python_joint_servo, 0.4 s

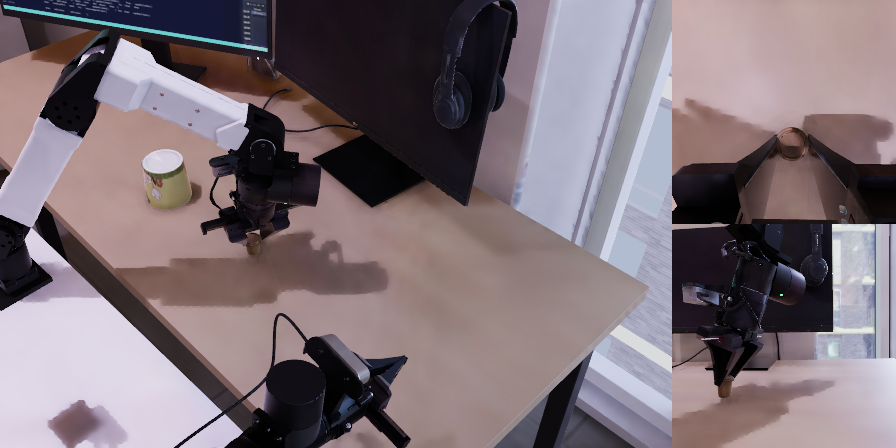R joints -45 124 94 -69 -18 -115, 301 -230 38, 11 33 -94, 93 -38 -2, 27. Camera -254 -951 862, 54 52 -66, 69 -72 -1
arm.servo_j([-0.793, 2.162, 1.649, -1.196, -0.322, -2.000])
arm.gripper.move(0.027)

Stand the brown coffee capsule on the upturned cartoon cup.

arm.servo_j([-0.626, 1.866, 1.506, -1.280, -0.335, -1.823])
arm.gripper.move(0.016)
